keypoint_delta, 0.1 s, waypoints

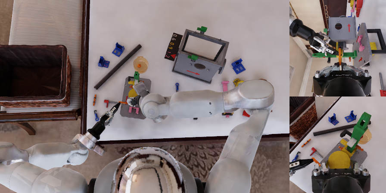R -33 1153 379, -27 86 43, 84 0 54, 64. L -108 1154 333, 61 -1 79, 1 100 1, 6. Camera 1278, 1 95 31, 100 -1 0

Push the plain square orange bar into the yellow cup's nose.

R499499500537501524468500479 L502503498501494500501506500
